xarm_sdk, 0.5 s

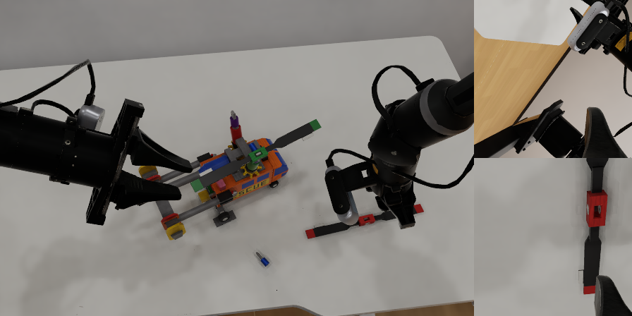R 291 -258 87, 5 -26 -96, 100 5 3, 24. L 258 70 285, -7 -86 -51, 55 -45 70, 29. Camera 19 24 718, 51 -6 -86, -11 -99 0
right.set_servo_cartesian([290.5, -257.9, 87.0, 177.9, 15.1, 92.1])
right.set_gripper_position(201)
left.set_servo_cartesian([258.3, 70.3, 285.4, 125.9, 30.3, 15.6])
left.set_gripper_position(250)

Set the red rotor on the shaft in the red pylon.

right.set_servo_cartesian([287.9, -258.0, 58.5, 179.5, 15.1, 97.2])
right.set_gripper_position(202)
left.set_servo_cartesian([247.1, 81.6, 292.0, 136.3, 40.7, 31.7])
left.set_gripper_position(256)
